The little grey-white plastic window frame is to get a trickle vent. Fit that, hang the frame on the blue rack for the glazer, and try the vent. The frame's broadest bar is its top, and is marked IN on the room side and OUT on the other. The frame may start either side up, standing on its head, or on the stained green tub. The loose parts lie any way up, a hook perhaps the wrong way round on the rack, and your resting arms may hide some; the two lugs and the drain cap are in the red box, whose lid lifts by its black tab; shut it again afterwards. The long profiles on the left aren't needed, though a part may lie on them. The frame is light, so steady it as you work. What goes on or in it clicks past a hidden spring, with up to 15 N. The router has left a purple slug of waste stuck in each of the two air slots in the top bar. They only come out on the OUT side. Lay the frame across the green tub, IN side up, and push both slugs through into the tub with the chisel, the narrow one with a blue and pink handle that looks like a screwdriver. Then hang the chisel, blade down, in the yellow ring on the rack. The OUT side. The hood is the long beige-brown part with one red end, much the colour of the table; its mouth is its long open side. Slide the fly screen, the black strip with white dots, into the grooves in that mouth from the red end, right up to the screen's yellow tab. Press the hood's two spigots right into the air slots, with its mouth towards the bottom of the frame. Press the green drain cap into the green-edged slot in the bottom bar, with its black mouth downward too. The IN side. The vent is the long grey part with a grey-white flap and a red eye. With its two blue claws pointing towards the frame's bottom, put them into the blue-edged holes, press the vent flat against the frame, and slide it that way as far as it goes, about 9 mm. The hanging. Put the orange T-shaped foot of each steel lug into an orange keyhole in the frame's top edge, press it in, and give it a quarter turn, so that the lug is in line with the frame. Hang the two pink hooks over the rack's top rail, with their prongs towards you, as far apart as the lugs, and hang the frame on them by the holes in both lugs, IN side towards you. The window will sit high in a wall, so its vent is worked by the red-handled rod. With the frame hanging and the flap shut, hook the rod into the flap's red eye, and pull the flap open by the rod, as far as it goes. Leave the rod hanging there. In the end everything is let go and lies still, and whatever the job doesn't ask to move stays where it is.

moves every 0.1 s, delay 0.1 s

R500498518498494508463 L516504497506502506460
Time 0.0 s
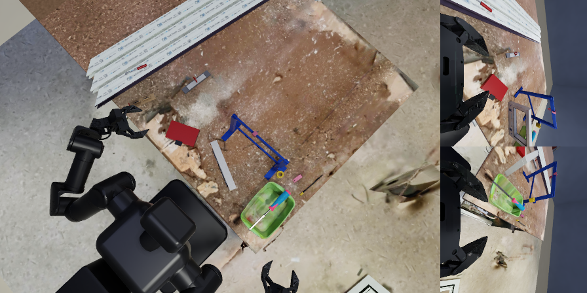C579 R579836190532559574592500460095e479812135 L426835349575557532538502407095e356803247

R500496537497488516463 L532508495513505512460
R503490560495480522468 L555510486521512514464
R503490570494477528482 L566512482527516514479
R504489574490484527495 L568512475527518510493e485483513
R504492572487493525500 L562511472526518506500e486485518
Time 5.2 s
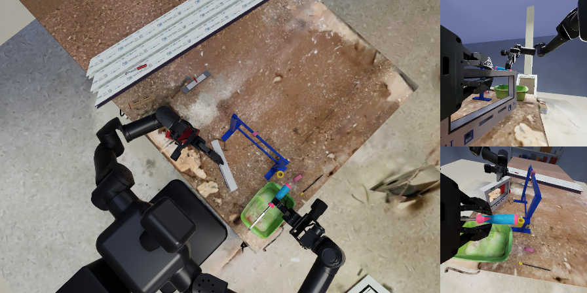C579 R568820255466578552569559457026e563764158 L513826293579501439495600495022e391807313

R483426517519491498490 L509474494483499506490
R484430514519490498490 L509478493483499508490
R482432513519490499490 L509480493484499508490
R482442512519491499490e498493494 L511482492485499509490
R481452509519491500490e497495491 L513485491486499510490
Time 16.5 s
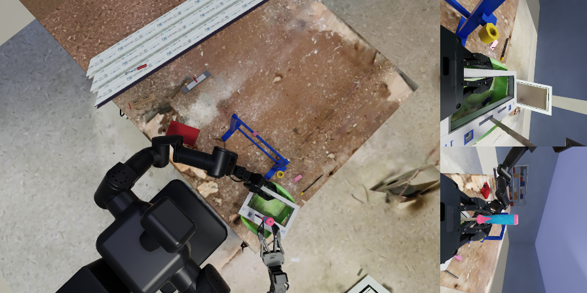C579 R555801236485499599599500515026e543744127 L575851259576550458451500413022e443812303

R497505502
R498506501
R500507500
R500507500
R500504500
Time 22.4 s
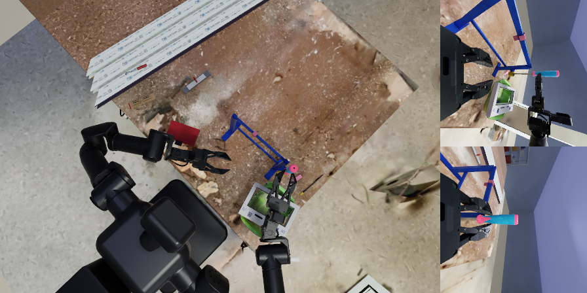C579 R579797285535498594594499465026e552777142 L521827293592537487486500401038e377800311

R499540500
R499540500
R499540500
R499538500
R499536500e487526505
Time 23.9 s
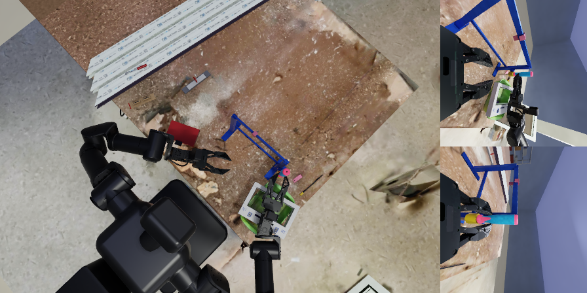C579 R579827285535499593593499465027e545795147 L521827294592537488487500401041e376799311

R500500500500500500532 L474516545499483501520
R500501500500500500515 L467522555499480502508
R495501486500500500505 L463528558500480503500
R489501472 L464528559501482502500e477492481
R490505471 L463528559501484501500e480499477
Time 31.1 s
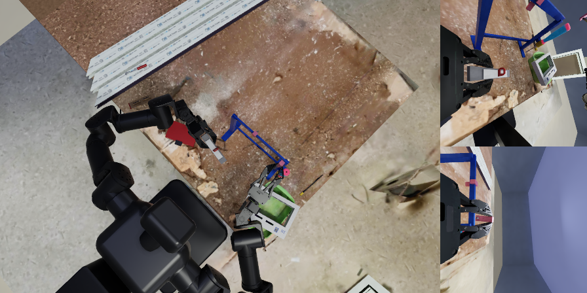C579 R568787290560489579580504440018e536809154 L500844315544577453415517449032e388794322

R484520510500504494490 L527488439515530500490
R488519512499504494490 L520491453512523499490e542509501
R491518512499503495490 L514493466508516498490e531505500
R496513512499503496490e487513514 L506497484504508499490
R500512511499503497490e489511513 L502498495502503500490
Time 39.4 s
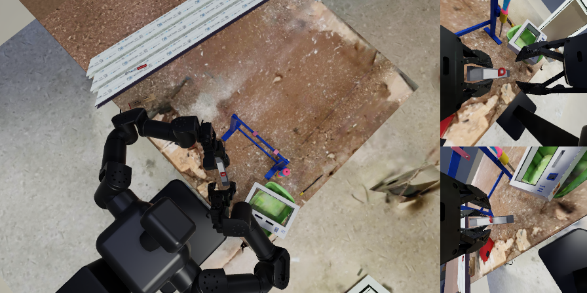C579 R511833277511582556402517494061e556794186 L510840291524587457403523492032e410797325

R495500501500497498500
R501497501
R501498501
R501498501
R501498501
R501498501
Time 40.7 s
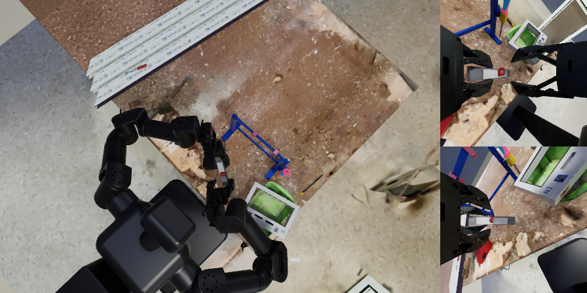C579 R511836280514581558403523491057e554796190 L510840291524587457403523492032e410797325

R502526514
R501518510
R499512506
R499506503499500500460
R498503500499500501460
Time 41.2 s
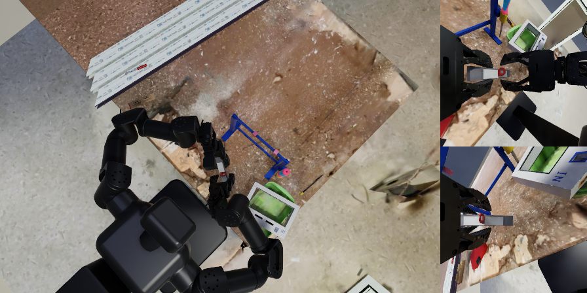C579 R513845286513581557403523490047e551800191 L510840291524587457403523492032e410797325

R499501500500500500460
R500501500500500500466
R500501500500500500466
R500501499500501500466
hold
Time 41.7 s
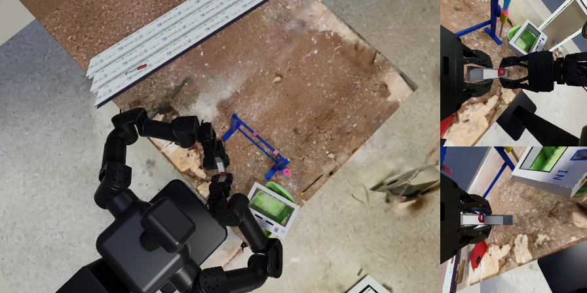C579 R512846286513581557403522490035e551801192 L510840291524587457403523492032e410797325

Re503497500
Re503496500
hold
hold
hold
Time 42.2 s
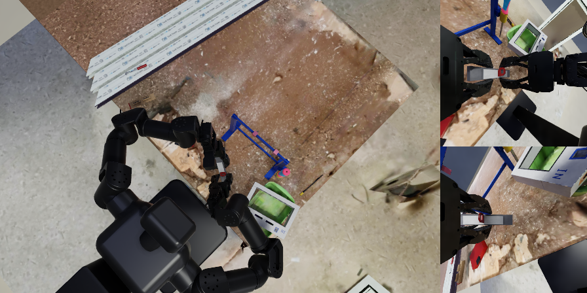C579 R512846286513581557403522491035e551800191 L510840291524587457403523492032e410797325

L500500500500500500519
L500500500500500500519
L500500500500500500517
R500499502 L500501500500500500508
L500501500
L499500500
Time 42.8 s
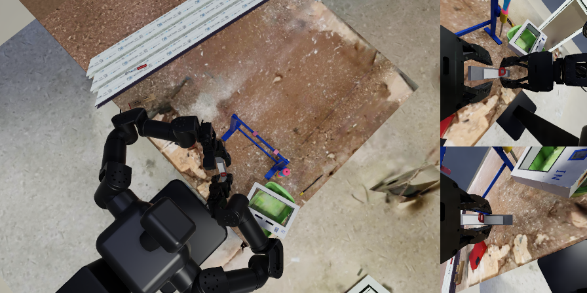C579 R513846286514581557403523491035e551800191 L510840291524587457403523492050e409797325

L499500500
L500501500
L496487507
L492473514
R502500495498506507490 L492464518499496499500
R505500490495513514490 L491464517496492500500
R514501486493520519490 L491472512494488501500
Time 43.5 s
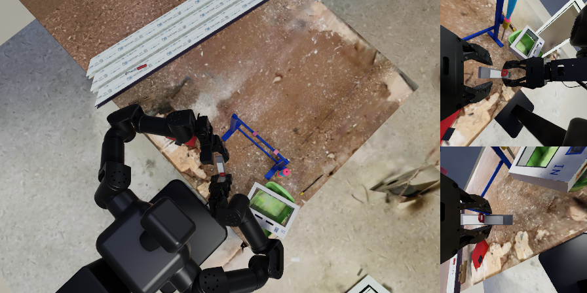C579 R512846285510583554401515496035e552800190 L507830296525586455403522487050e406793327

R516500484492523523490 L493479509493485501500e482488504
R520498484492525524490 L491486505491486500500e477491501
R522496486491526523490 L489489507491486500500
R521494488492524520490 L487493507491488499500
R520493490493522517490 L486494506491489498500
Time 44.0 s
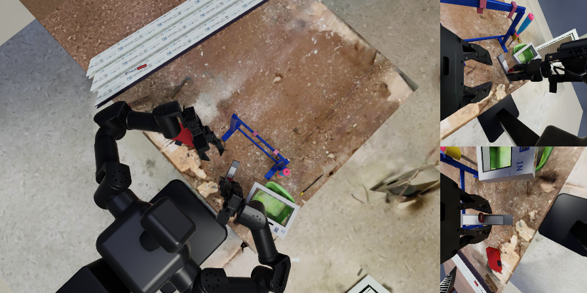C579 R518843278492591541410475537035e554798179 L503820300537578450410518461050e396789328

R520489490493520515490 L485497508489489499500
R520486490494519513490 L485498509488490498500
R520483489494520510490 L485500513487491497500
R518483486494520508490 L484503515486492498500
R517481481494520508490 L480506518483492497500
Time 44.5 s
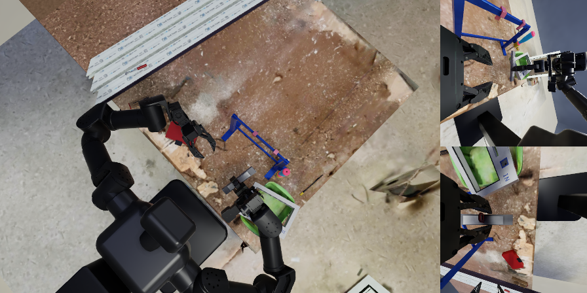C579 R528836274483592535439462570035e555794171 L496817303550564441418512444050e381787323

R517481475492521508490 L476507519481492496500
R518482469491523507490 L475511519483493497500e478508480
R518484465490523507490 L477510516485495497500e484514481
R520488458488526506490 L487506508491497497500
R522491455487528506490e502466464 L495505504497498500500
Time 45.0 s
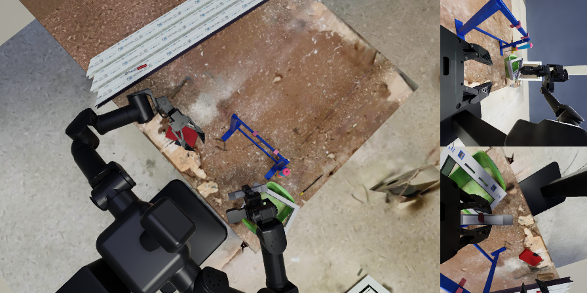C579 R537827260482594528480469593035e556788159 L486819311560541432425501434050e371788315

R521497456487526505490e501463466
R524500459488525503490
R521504464490522503490
R521508467490521502490
R518510473491518502490
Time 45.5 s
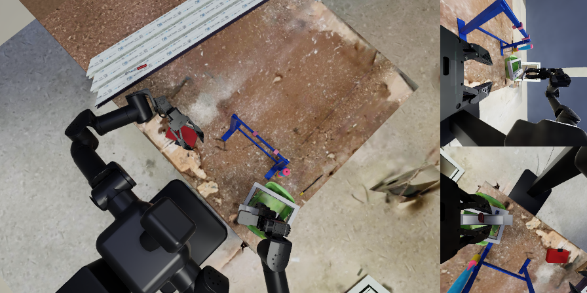C579 R548826241484597516527489596035e555774145 L485820311561541432425500433050e370789314

R515511479493514501490
R511512485495511500490
R509512489496508500490e500491496
R504515492497504501490e500493497
R505514495498503500490
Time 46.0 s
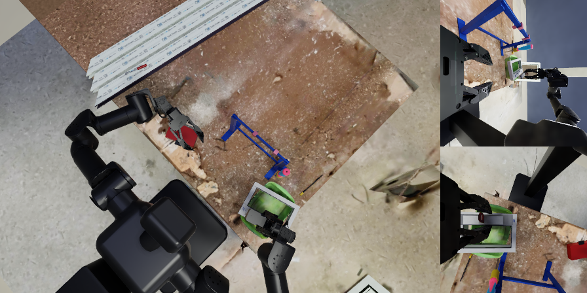C579 R554832233485598510547498588035e555770142 L485820311561541432425500433050e370789314

R502519497
R499523498
R497516498
R497506498
hold
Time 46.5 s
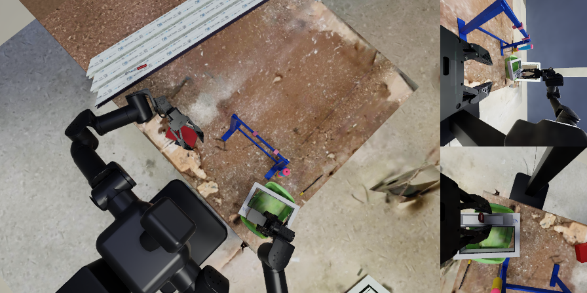C579 R555839232485598509549499587035e554771142 L485820311561541432425500433050e370789314

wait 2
R499506498
R499512497501500499490
R499513497
R498511496
R498510499
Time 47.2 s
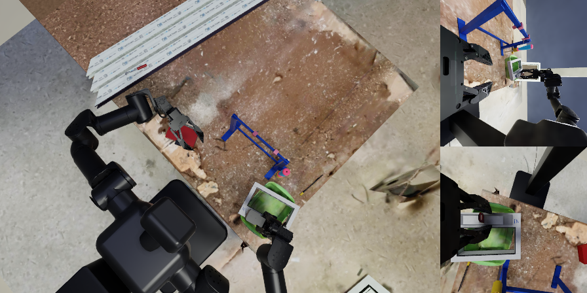C579 R555843231486598511549498587035e554771141 L485820311561541432425500433050e370789314

R499510499
R499506500
R499502500
hold
hold
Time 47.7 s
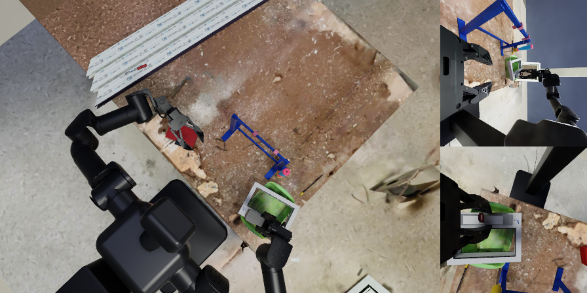C579 R555846231486598511549498587035e553772141 L485820311561541432425500433050e370789314

hold
R499502500
R500504500
R501503501
R501502503
R501501502500500501528
R500501501500500501528
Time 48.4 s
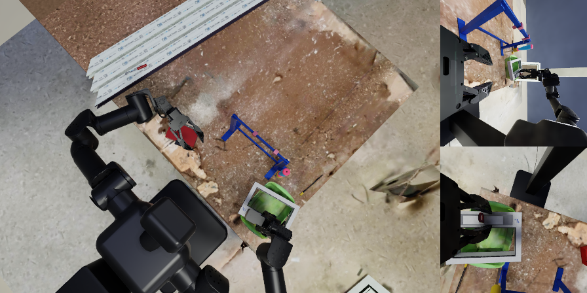C579 R555847232486598510549498587036e554773142 L485820311561541432425500433050e370789314

R500501500500500500525
R500501500500500500512
hold
hold
hold
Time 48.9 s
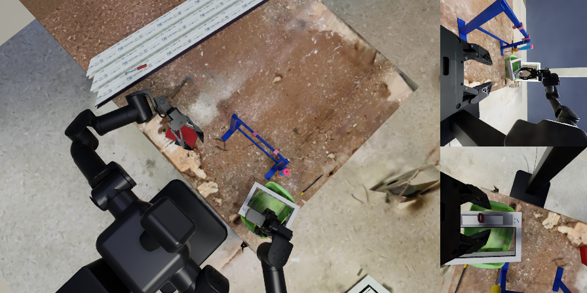C579 R556847232485598510549498587062e554774143 L485820311561541432425500433050e370789314

hold
R509502497497500508500
R517503494493501516500
R526502496493503517500
R523502498495503516500
R514501500498502509460
R506500502500501502460
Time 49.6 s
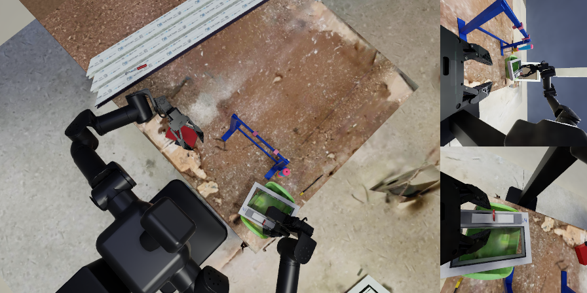C579 R563849229461592501548519586058e555780149 L485820311561541432425500433050e370789314

R500499501500500500460
R500500500500500500460
R500500500500500500460
R500500501500500500460
hold
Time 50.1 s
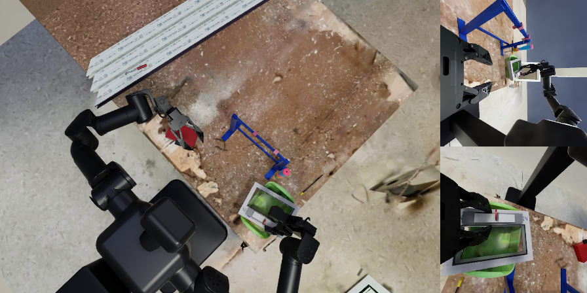C579 R564848229460592501548520585042e556780150 L485820311561541432425500433050e370789314

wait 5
R500500500500500500520
R500500500500500500520
R500500500500500500517
R500500499500500500508
hold
hold
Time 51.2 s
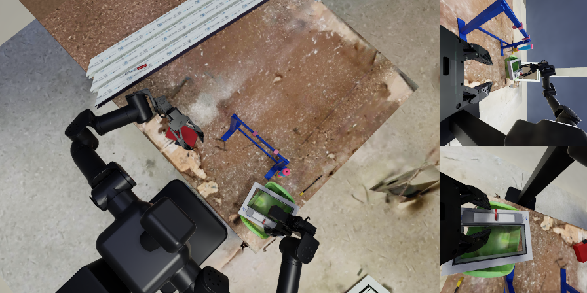C579 R564848229460592501548520586060e556780150 L485820311561540432425500433050e370789314

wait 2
R505485500
R509471500
R512468502
R510473502
R504477503503500502490e505483498
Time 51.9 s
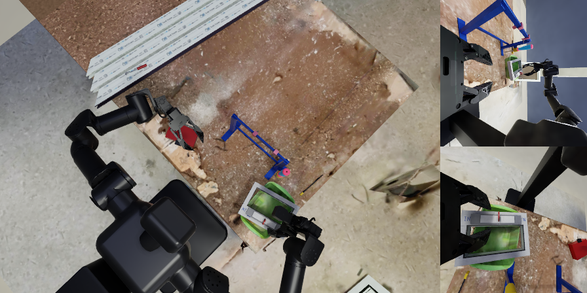C579 R566839229460591501548520586060e557778150 L485820311561540432425500433050e370789314

R501479504506500504490e504481495
R500481504507500505492
R495483506509500507500
R487478512515501513500
R482473515520502518500
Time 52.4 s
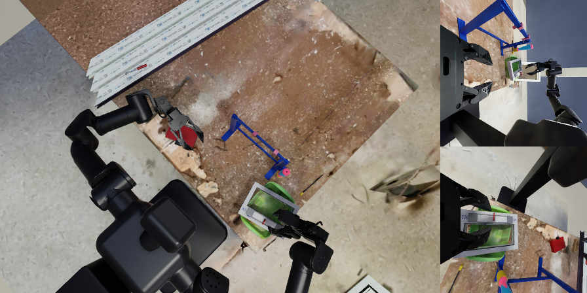C579 R563828233448585513544513589051e557772148 L485820311561540432425500433050e370789314

R480474521519506519500
R478477527517510520500
R473477537517515521500e495498490
R471477544517519523500e493499489
R469483549512522522500
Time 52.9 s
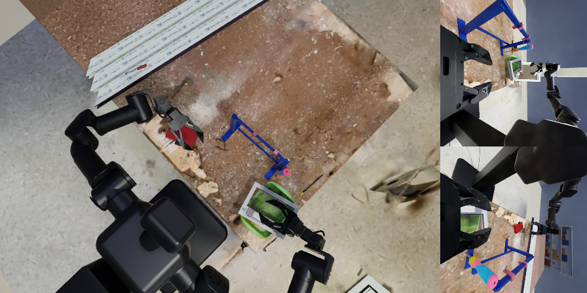C579 R551813251430549552559499581051e554771142 L485820311561540432425500433050e370789314

R469489553507525520500
R471493556502528516500
R474497557497531514500
R478499552494530510500
R481500547492528507500e498539521
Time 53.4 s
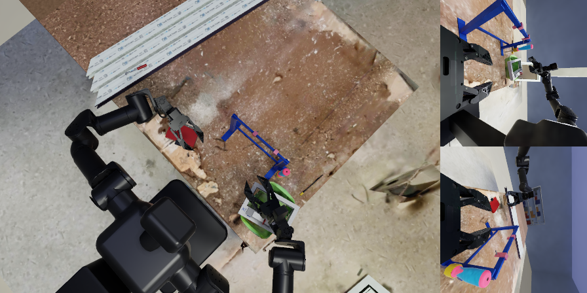C579 R540809281460527587591517537051e552775141 L485820311561540432425500433050e370789314

R486497538493523504500e499542528
R488492532496517503500
R496495527495519499500
R498498525494521497500
R496497525497524492500
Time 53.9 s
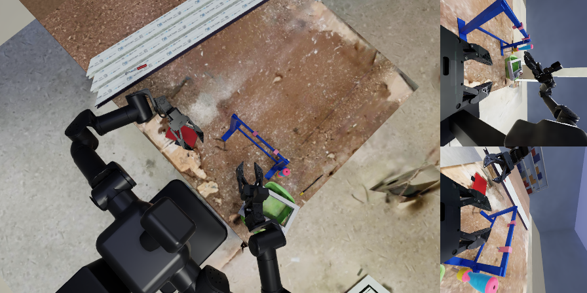C579 R539811297501540591597522489051e551793155 L485820311561540432425500433050e370789314

R497496527500528487500
R488496524505524486500
R484496522509519486500e459543544
R482500520513516486500e454539529
R478503521517514486500
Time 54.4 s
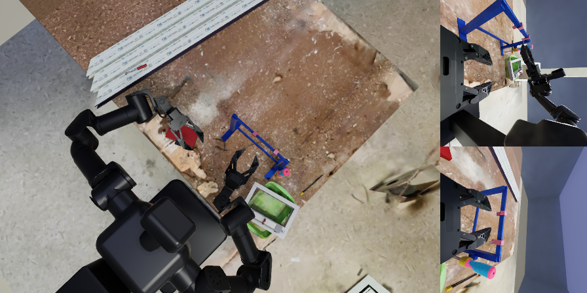C579 R542808307553524581583500445051e539813179 L485820311561540432425500433050e370789314

R479507517514510489500
R482508514510507492500
R491503508505503496500
R494504504
hold
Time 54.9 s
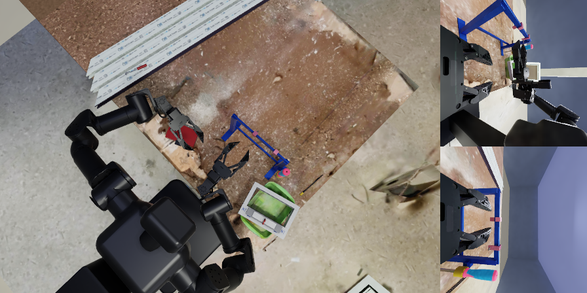C579 R536809313567500574574500433051e526822187 L485820311561540432425500433050e370789314

hold
R509500511500500500486
R518500521500500500486
R523496523501501500489
R520496521501501499495
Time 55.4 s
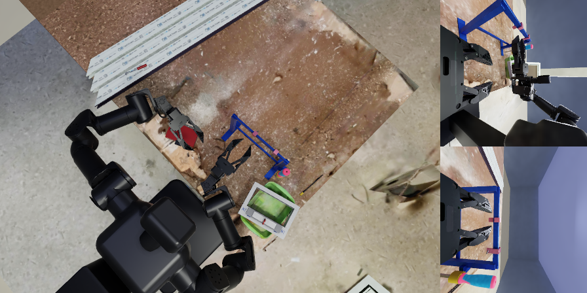C579 R540809318567500575575500433040e526821190 L485820311561540432425500433050e370789314

R514497514
R509497509
R505497505501500500463
R502498502501500500464
R501499501500500500474
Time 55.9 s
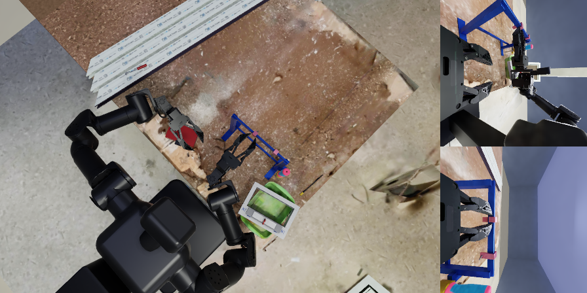C579 R545809324567499574574500433022e527820194 L485820311561540432425500433050e370789314

R500499501500500500484
R500499501500500500484
R501499500500500500484
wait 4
R500494500
R500488499
R500489499
R500495499
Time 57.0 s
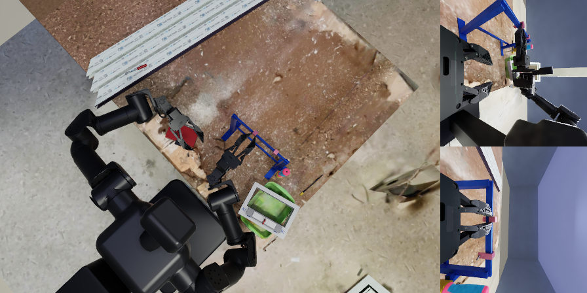C579 R545806324567499574574500433017e528819195 L485820311561540432425500433050e370789314

hold
hold
R500484500500499500490 L501499499500500500496
R500467500 L502499498499499500500
R502455499503488501490 L505497496497498500500
R502457499504478502490 L507496495496498500500
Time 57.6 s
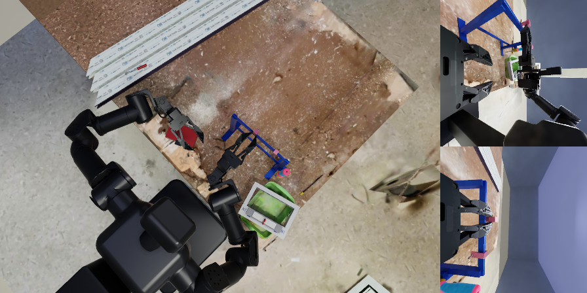C579 R544799324563500578578500437017e531817195 L486820311561540432426498432048e370789314

R509466492503480500490 L510495493495497499500
R508474492502483500490 L512493491494496499500
R503480492501482501490e519485470 L513493489493496500500
R501480490501481501490e516484469 L514493488492495500500
R500487487501483501490 L517491487491495500500
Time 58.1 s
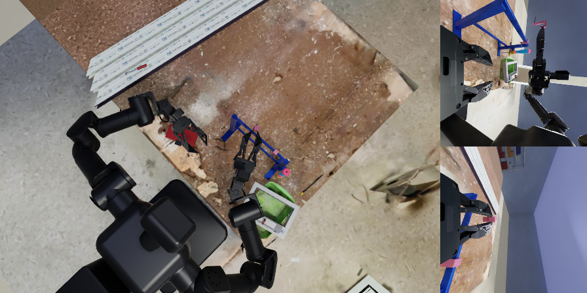C579 R544784323529499596596505471018e545808181 L491817307566532433432490428047e371792313

R500491487500485501490 L517491486490495500500
R497499487499486501490 L518490486490494499500
R497500486499487501490 L518490486490494500500
R494508482498486503490 L517491486490494500500
R492510478498484503490 L517490487491494500500
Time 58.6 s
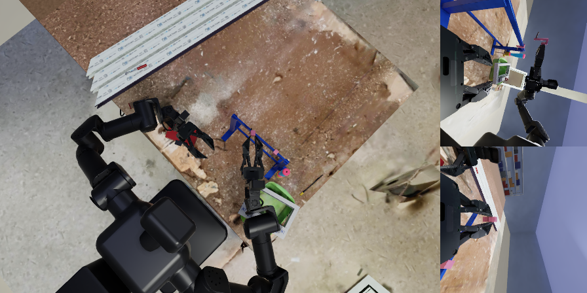C579 R540781316499499600600509501018e550800168 L500813301574520436440476423047e373797311

R489520472496479504490 L515491487491495500500
R488526467496475506490 L514491487491495499500e507516490
R491536462495472509490e497494482 L514492489492495499500e507516490
R491543460494470512490e496502494 L512492490493496500500
R491548460495469516490 L510494492494497500500
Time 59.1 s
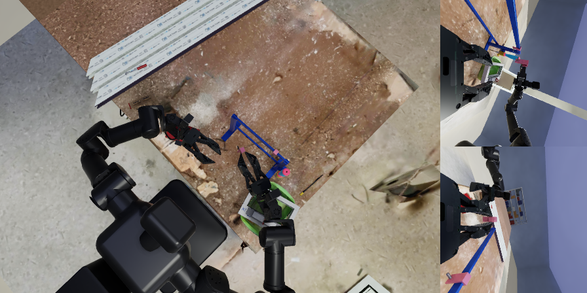C579 R530792299452502588586521547018e552794158 L508809296580511441448463423047e376804307

R488549461496468517490 L508494492496498499500
R491540472496476514490 L506496494497498500500
R493527483498484511490 L504497496
R496513493499492505490 L502498498
R498505500 L501498499
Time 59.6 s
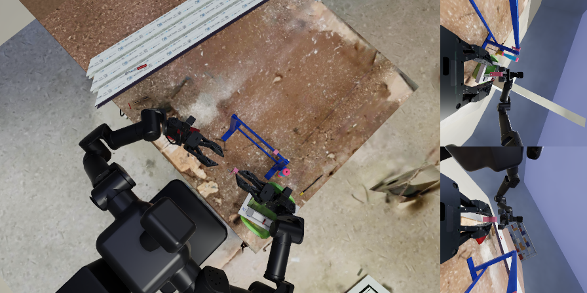C579 R525810283420490559550541576018e550799165 L510808294582508444451458423047e377806305

L501498499
L501498499
hold
hold
hold
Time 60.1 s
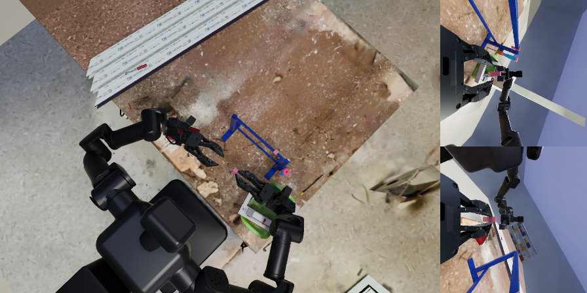C579 R525811283419490558550541576018e550800166 L511808294582507444451458423047e378807305

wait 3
L512500492500500499489
L524501484500501499489
L526500481500502500491
L524500485
L517500490
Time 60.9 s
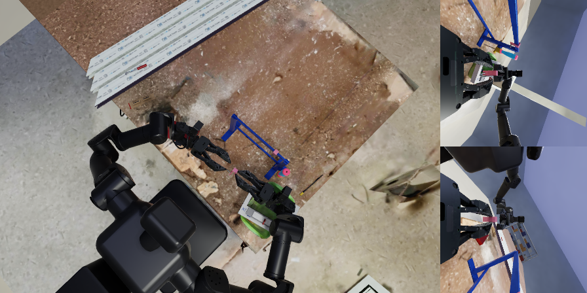C579 R525811283419490558549541576018e550800166 L519808287582507443450459424037e385811305

L511501494
L506502499500500500464
L502502501500500500464
L500501501500499500474
L500500500500500500483
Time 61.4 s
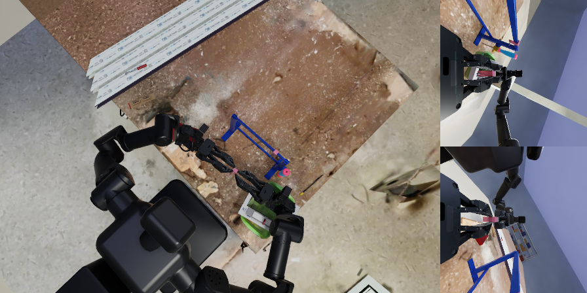C579 R525811283419490558549541576018e550800166 L523808285582507443450459424017e389813306

L500500500500500500483
L500500500500500500483
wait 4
R500500500500500500520
R500500500500500500520
R500500500500500500517
R500500500500500500507
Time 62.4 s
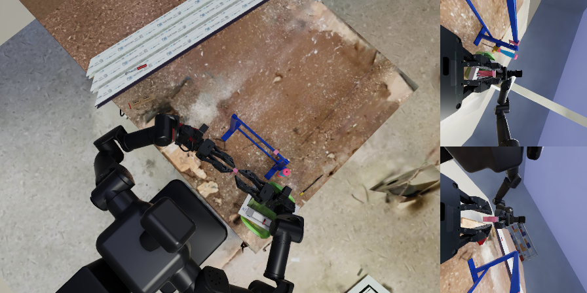C579 R525811283419490558550542576032e550800166 L523808285582507443450459424017e389813305

hold
hold
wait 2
R515502489
R529504479
R545507469502499487506 L501498510503491499490
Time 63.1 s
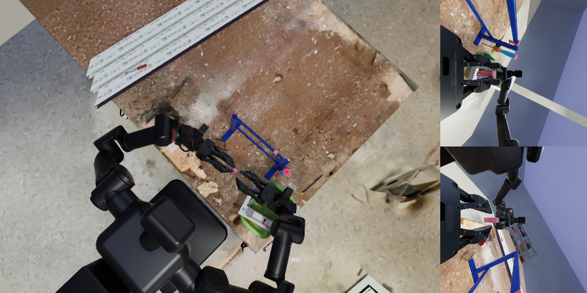C579 R528811280418490557549541577036e551798165 L523808285582507443450459424017e388813305

R550507463504496475506 L503496519506481499490
R550503466506495468500 L502494526509472500490
R544504471507495466500 L502491532511466500490
R539506477506495468500e505487494 L501489532512465499490
R536509481506495471500 L501489531511465499490
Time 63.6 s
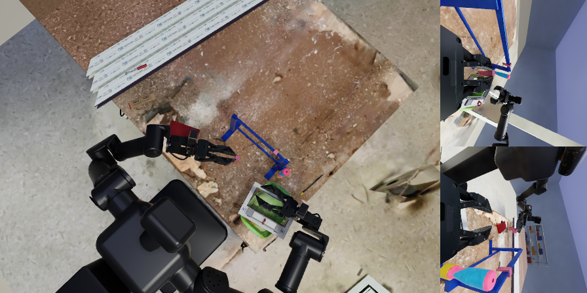C579 R550816264418526550554508584041e556789160 L526805300599513488492474404017e382816295

R534510489506495473500 L502488529511465498490e517524462
R534513492504496474500 L503488527511465498490e530525465
R542514496504494470500 L504490523509469499490
R550518498503492465500 L507490519509473499490
R554518507502490464500 L508492518508477499490
